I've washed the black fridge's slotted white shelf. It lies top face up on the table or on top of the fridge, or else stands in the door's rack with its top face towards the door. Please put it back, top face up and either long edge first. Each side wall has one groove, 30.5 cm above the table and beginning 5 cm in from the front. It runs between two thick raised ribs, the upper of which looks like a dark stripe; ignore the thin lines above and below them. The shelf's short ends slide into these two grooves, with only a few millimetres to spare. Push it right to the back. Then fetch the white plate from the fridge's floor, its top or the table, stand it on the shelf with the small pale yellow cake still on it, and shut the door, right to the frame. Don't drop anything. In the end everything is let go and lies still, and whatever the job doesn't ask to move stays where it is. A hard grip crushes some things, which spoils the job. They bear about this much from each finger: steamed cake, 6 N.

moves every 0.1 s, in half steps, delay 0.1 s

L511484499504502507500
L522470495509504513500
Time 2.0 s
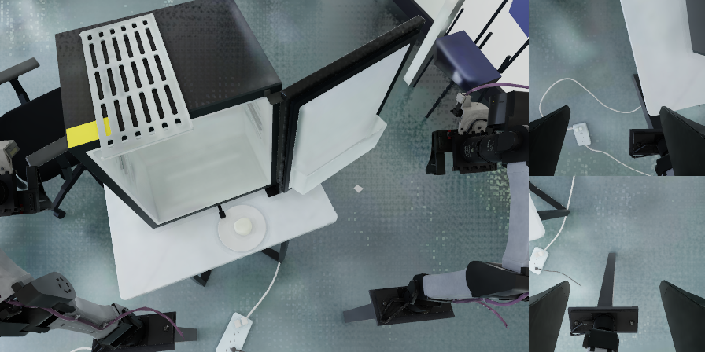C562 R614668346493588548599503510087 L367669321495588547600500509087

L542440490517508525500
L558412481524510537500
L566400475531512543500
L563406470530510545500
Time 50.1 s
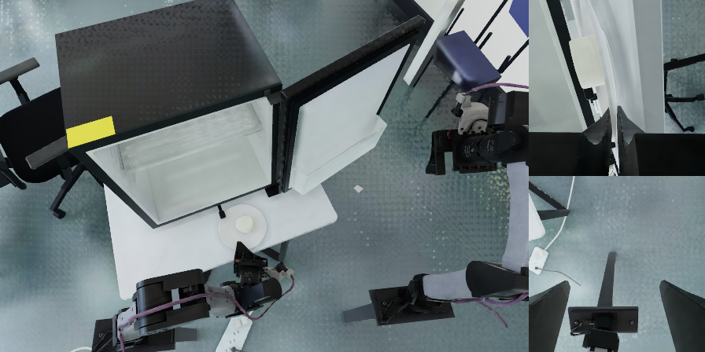C562 R614668346493588547599503510087 L483744318504530595495595470004

L506494500
L506494500
L504494499
L504494499
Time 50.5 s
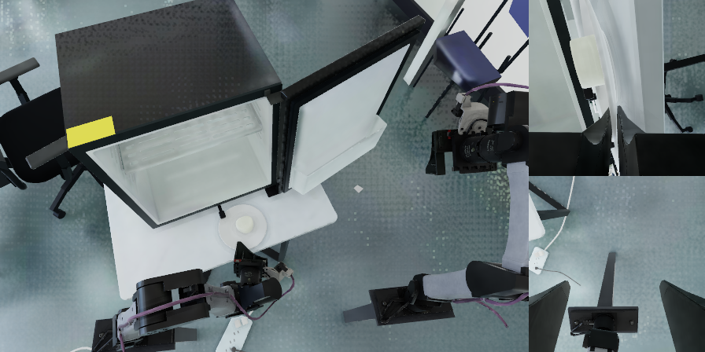C562 R614668346493588547599503510087 L483744318504530595496595470004

L504494499
L504494499
L504494499
L504494499
L504494501
L504494501
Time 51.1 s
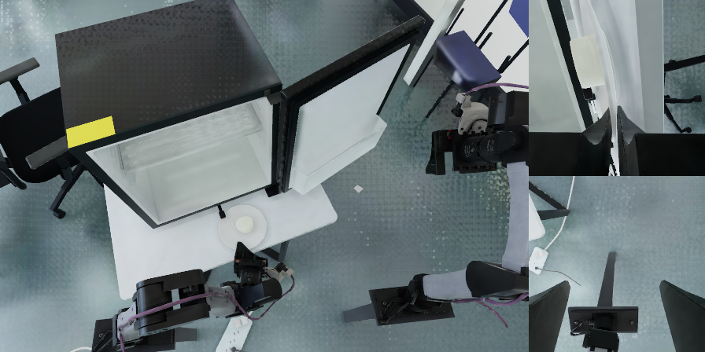C562 R614668346493588547599503510087 L483744318504530595497595470004

L501494502
L501494502
L500494502
L500494502
L500496502
L500496502
L498496501
L498496501
L498496501
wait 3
L501496494
L505494487
L515492475
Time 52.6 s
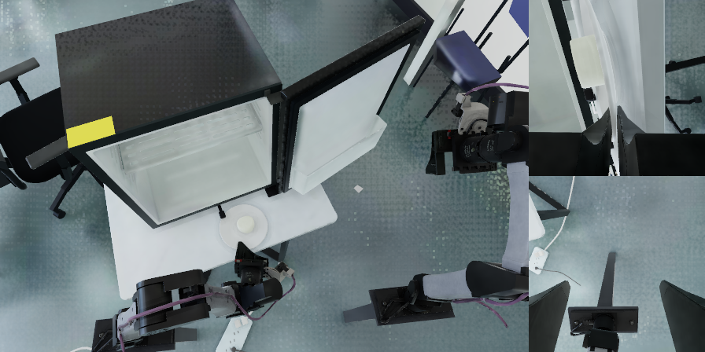C562 R614668346493588547599503510087 L484744318504530595496595470004

L523490465
L526478463504500491498
L521466466507500487498
L511442474510502486498
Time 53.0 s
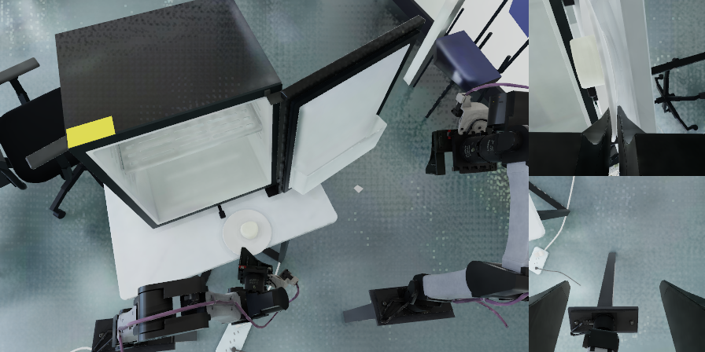C562 R614668346493588547599503510087 L487742312505530595492595470004

L507418479514502487498
L496390491511500490498
L484380500509498498498
L480376507
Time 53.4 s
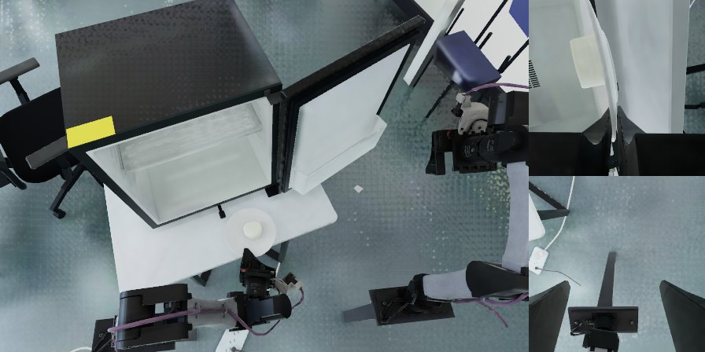C562 R614668346493588547599503510087 L489730310508526596497596474004

L483374512
L488370514502500499498
L489368518
L489370520501502496498
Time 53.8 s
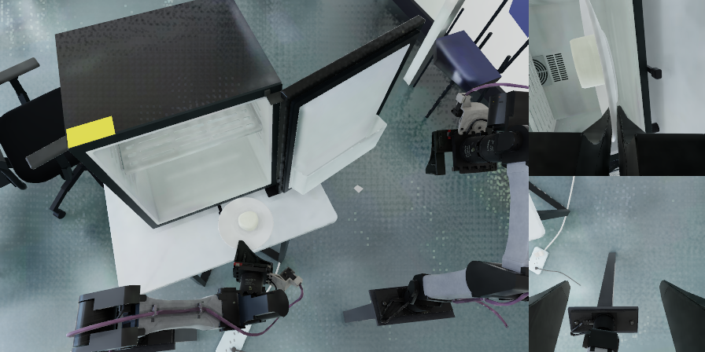C562 R614668346493588547599503510087 L487706311509524597495597476004

L489374518
L487376517499508498498
L488376516497510497498
L484378517496510499498
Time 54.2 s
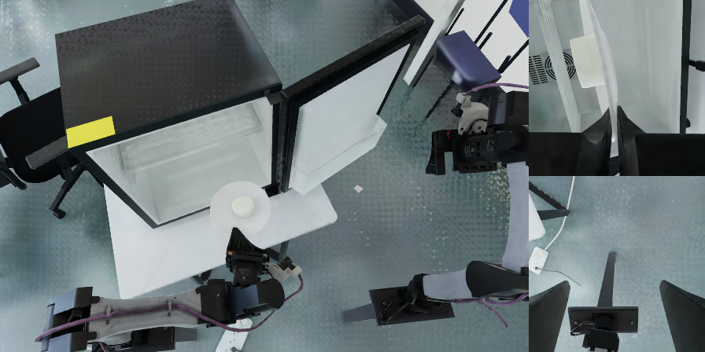C562 R614668346493588547599503510087 L485688313510523597496597477004

L482378516496508499498
L476382521496508499498
L471386526497506497498
L461394540497506497498
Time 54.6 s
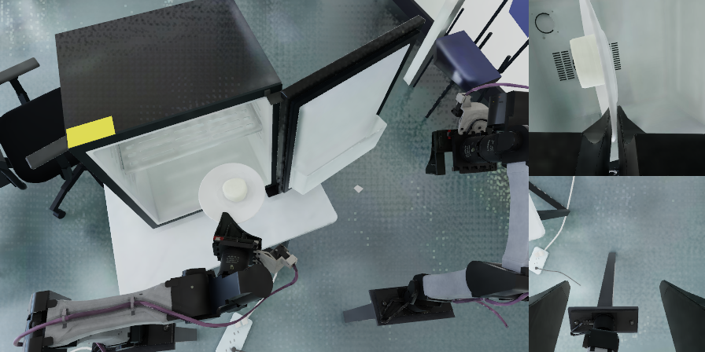C562 R614668346493588547599503510087 L480667315511523597495597477004

L454402552497506497498
L455434563496506501498
L462460569495508503498
L473482566495512503498
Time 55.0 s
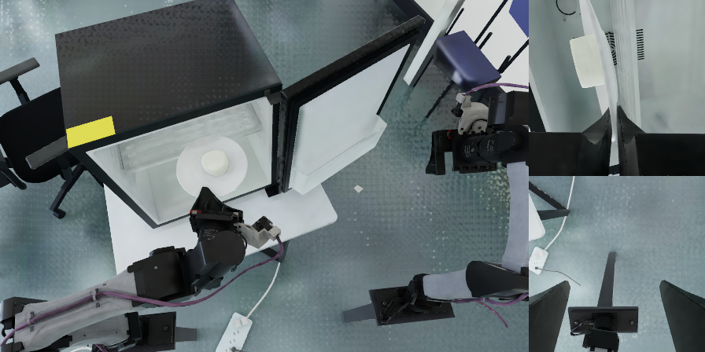C562 R614668346493588547599503510087 L469651325507522597499597478004

L483500570495508503498
L485512570496502501498
L489520561495500503498
L492534566493494502498
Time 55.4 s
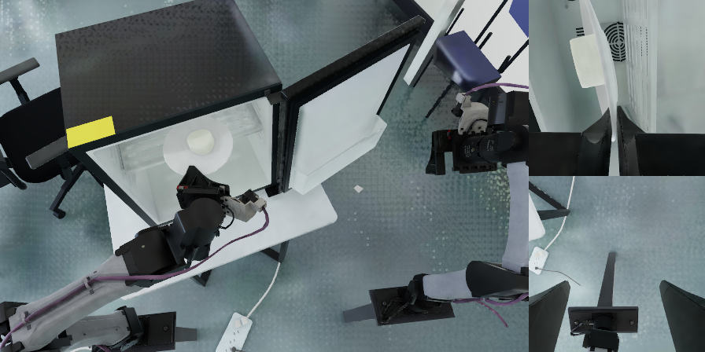C562 R614668346493588547599503510087 L463649335504521598500598479004

L494546575491492504498
L500546568491492504498
L497538569494492500498
L496526567497492497498
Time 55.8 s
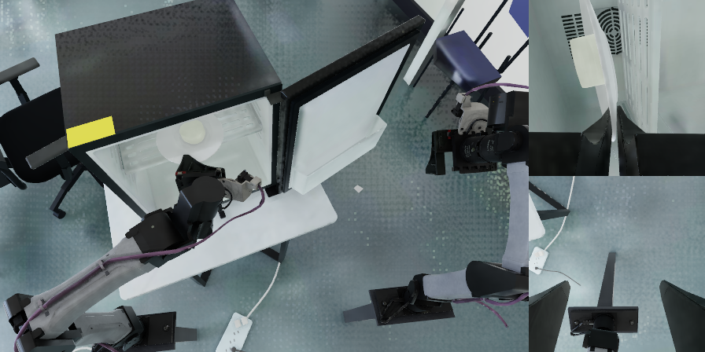C562 R614668346493588547599503510087 L459654345493523597500597477004

L489522567497490495498
L499516547
L504516542497498495498
L504512540499498496498
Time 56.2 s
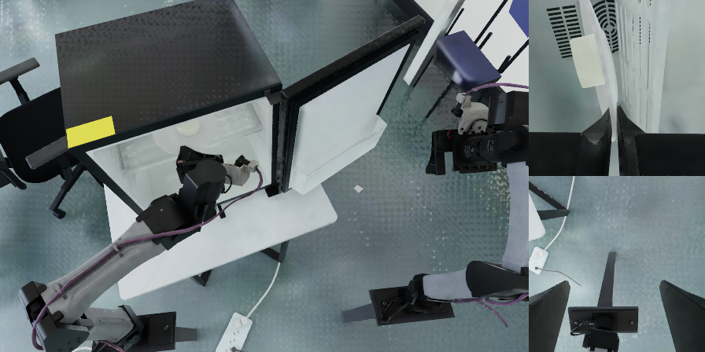C562 R614668346493588547599503510087 L455657353485524596501597476004

L502514542
L501516537497498495498
L504514534497500495498
L504514532497500495498
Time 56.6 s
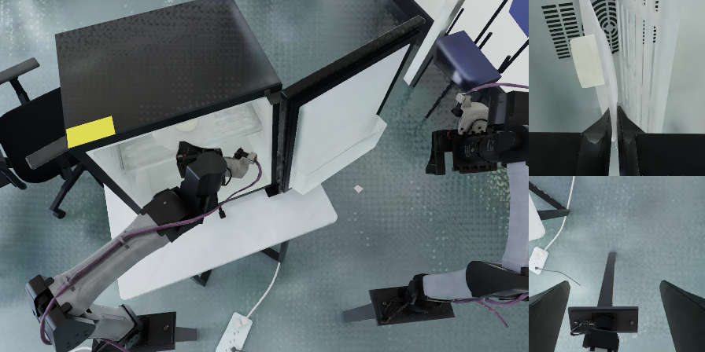C562 R614668346493588547599503510087 L453658357481523595502597477004

L504514532497500495498
L504514532499500496498
L505514530499500496498
L506512524
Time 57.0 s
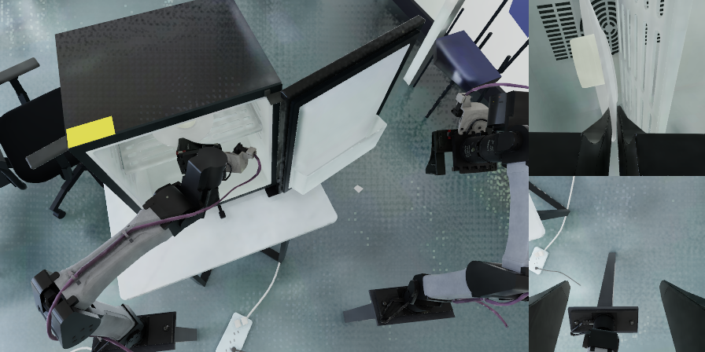C562 R614668346493588547599503510087 L452659360479523595503597477004

L507510520
L508508516
L508506516
L508506516
L508506516
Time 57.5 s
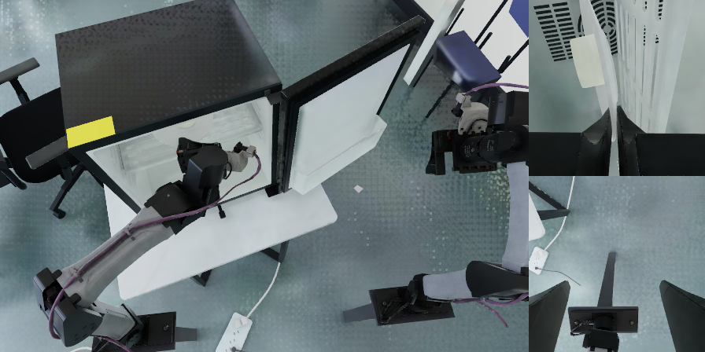C562 R614668346493588547599503510087 L452659360478524595503597476004

L509508515
L508508508
L507504506
L506502501
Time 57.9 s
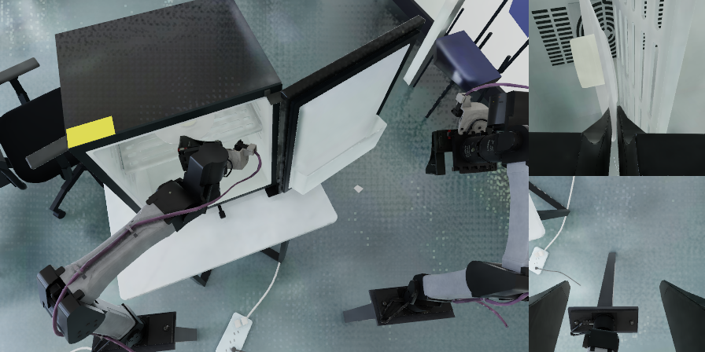C562 R614668346493588547599503510087 L453660362479524595503597476004

hold
hold
hold
hold
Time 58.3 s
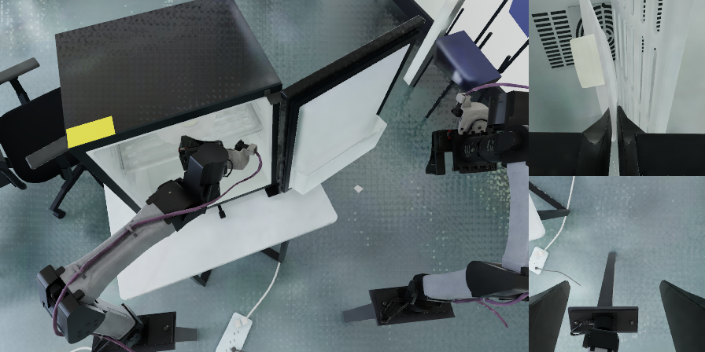C562 R614668346493588547599503510087 L453660362480525595504597476004

L500508500
L500514500
L498526500
L497536497
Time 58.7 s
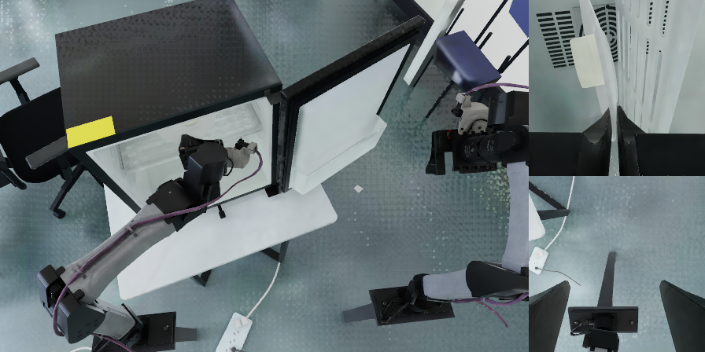C562 R614668346493588547599503510087 L454659363481522596507597479004

L495546495492500506498
L495548495492500506498
L495538495495500505498
L495538495495500505498
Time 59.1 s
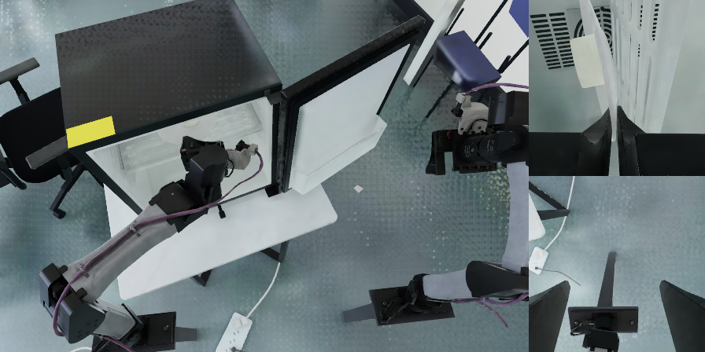C562 R614668346493588547599503510087 L454662363481523595507597478004

L493540494494500507498
L493538494494500507498
L494534492492500506498
L494526492494500507498
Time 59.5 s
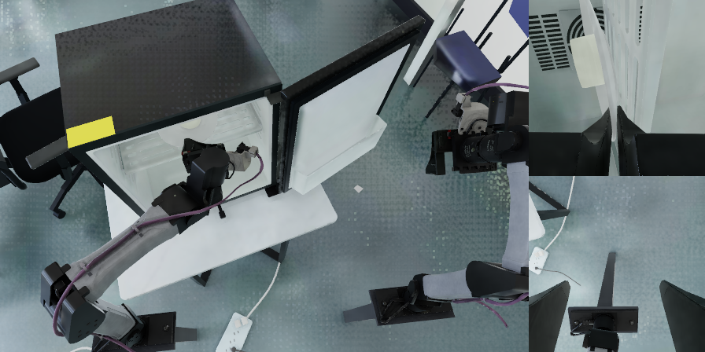C562 R614668346493588547599503510087 L454665363481523595507597478004

L494524492495500505515
L494524492494500507515
L494524492494500507511
L494520492495500505500
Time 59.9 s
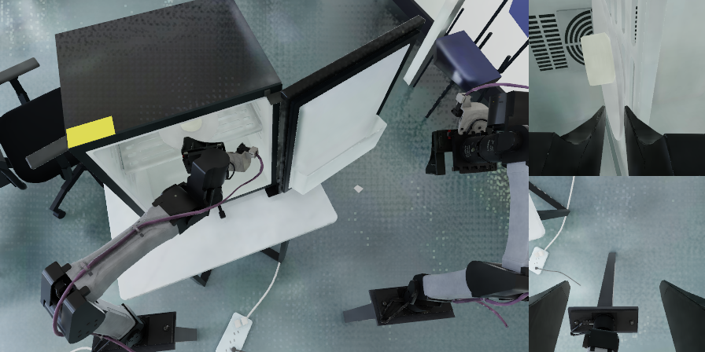C562 R614668346493588547599503510087 L454665363481523595507597478018

L493514494495500505500
L495514495495500505500
L497514497
L499514498
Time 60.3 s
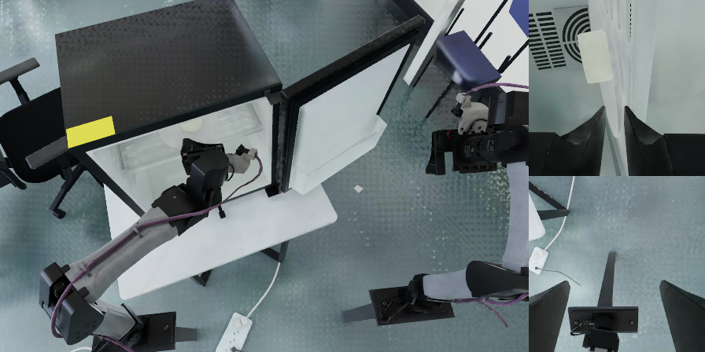C562 R614668346493588547599503510087 L454666362481523595506597477017

L500514500
L500512500
L500512500
L502512500
